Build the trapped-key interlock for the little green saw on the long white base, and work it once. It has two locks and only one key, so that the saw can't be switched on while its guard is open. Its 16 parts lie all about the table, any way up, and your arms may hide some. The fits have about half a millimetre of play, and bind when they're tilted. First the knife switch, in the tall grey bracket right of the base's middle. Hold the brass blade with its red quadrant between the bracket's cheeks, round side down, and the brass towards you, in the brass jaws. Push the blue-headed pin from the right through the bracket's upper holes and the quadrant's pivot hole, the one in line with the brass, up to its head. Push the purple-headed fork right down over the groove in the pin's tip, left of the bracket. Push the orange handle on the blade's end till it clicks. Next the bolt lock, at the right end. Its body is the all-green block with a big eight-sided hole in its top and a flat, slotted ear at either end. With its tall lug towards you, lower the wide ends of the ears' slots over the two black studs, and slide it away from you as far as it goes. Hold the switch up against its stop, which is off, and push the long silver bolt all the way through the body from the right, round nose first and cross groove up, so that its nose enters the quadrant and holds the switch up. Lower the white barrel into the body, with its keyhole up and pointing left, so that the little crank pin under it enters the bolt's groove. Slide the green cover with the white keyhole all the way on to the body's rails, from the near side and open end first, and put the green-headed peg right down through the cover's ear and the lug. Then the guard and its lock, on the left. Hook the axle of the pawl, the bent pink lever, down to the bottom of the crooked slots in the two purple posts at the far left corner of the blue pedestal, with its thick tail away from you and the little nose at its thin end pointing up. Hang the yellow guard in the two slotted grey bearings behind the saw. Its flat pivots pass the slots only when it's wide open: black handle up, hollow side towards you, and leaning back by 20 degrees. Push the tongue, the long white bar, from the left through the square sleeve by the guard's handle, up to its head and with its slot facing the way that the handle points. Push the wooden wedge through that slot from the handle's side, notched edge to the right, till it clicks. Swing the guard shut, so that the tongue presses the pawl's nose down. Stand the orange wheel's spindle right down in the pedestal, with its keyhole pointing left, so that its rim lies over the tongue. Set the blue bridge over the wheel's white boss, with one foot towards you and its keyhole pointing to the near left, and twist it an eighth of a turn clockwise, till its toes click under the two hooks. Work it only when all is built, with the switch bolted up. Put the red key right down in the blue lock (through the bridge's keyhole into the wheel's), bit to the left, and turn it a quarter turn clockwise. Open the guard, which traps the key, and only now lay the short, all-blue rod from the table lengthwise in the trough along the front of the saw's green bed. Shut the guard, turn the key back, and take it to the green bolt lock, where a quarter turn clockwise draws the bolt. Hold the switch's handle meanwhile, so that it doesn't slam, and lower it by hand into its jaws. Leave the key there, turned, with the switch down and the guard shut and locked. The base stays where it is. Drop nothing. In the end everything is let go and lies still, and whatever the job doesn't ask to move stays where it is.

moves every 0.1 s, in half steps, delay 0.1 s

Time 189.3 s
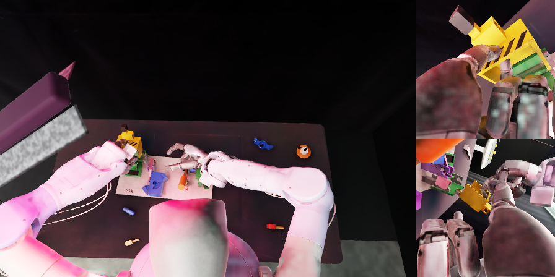C566 R465767341412542479500455411067e573704296 L423761358525542587500590456004e381683267

L496496498490500502499e518458517
L497494501490500502499
L498498499493500501499
hold
